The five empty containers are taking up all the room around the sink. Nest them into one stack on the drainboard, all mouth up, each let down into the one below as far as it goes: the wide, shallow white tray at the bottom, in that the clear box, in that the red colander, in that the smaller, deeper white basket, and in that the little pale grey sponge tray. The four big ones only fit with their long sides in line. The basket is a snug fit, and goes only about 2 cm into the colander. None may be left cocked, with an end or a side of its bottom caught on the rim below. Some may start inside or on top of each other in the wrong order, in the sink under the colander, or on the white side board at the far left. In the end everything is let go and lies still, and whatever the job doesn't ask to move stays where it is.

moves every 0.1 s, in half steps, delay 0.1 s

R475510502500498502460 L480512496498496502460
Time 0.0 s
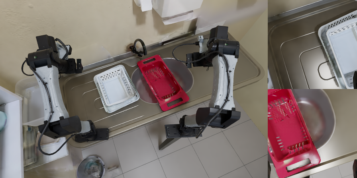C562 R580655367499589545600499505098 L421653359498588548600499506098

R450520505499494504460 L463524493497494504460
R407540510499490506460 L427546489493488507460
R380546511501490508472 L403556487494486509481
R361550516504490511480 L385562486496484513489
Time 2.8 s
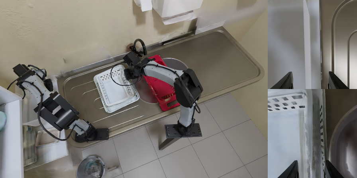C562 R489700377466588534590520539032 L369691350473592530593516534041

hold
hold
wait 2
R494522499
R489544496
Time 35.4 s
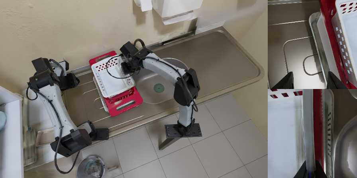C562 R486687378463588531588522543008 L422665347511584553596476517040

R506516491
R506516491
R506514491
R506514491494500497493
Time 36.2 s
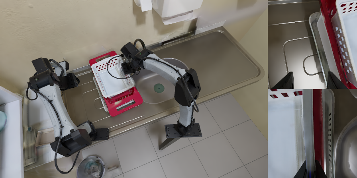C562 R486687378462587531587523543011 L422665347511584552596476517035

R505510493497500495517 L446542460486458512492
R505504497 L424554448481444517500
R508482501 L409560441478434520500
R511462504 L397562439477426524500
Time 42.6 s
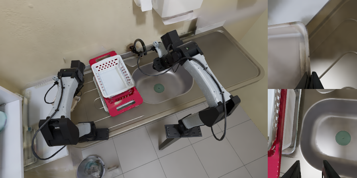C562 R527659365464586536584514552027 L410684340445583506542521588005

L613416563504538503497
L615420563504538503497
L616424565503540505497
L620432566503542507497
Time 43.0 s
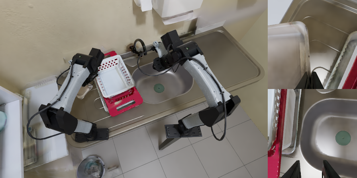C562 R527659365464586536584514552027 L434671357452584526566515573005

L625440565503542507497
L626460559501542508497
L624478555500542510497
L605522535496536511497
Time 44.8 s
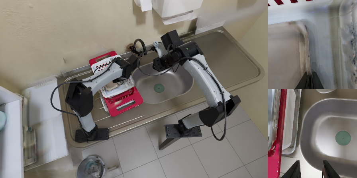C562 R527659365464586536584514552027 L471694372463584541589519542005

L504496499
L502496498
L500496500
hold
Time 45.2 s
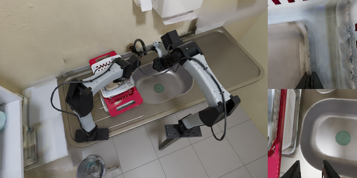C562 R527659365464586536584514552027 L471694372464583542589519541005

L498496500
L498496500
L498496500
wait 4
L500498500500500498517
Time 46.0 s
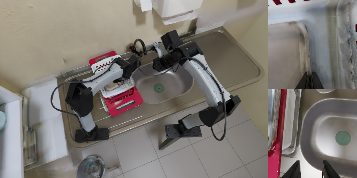C562 R527659365464586536584514552027 L471694372463583542589518542005

L500498500500500500517
L500498500500502500513
hold
L498476498
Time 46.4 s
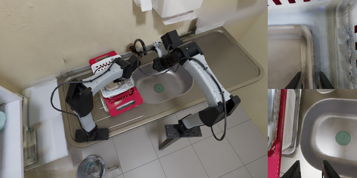C562 R527659365464586536584514552027 L472693372464583542589517543020

L496456497
L498418498
L496390497
L480394484498504500510
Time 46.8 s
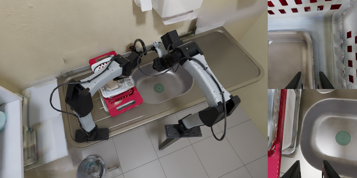C562 R527659365464586536584514552027 L473682373466583545589513543020

L461416469494506501510
L419444441492510497506
L389450425496514487500
L365452413502516478500
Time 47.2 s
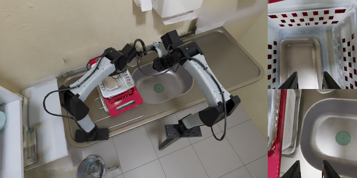C562 R527659365464586536584514552027 L467671369470583547590509542029

L367452413505522472500
L395464430505526474500
L420478445502530478500
L459494468499530486500
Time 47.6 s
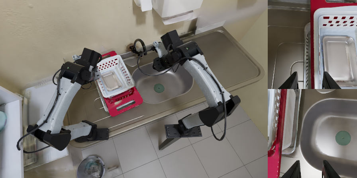C562 R527659365464586536584514552027 L441660353483583553591492542029

L480502484496530489500
L504508501495528493500
L511510508494522497500
L515510509496516499500
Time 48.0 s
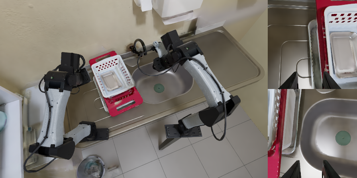C562 R527659365464586536584514552027 L435659348493584554593486534029

L510508510498510500500
L506508509498508500500
L506508511498506500500
L506506511
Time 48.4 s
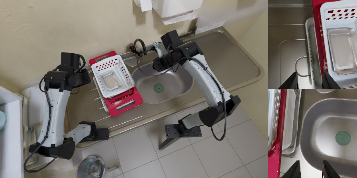C562 R527659365464586536584514552027 L436659348494584554594487531029

L502504511
L503502509
L501500506
hold
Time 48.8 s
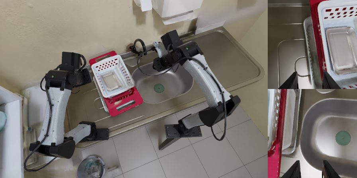C562 R527659365464586536584514552027 L437660349495584553595487529029

hold
hold
hold
hold
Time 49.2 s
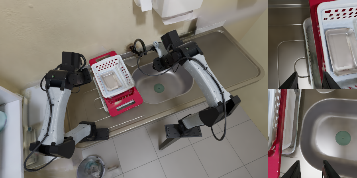C562 R527659365464586536584514552027 L437660349496584554595487529029

hold
hold
hold
hold
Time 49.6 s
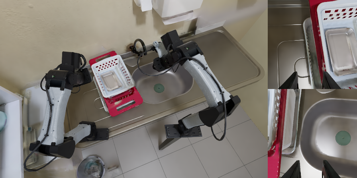C562 R527659365464586536584514552027 L437660349496584554595487529029

hold
hold
hold
hold
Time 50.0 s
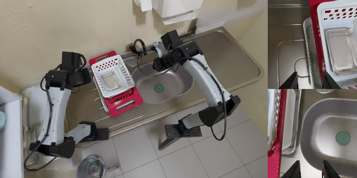C562 R527659365464586536584514552027 L437660349495584554595487529029

hold
hold
hold
hold
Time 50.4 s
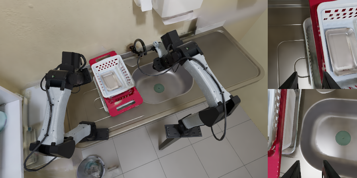C562 R527659365464586536584514552027 L437660349495584554595487529029

done
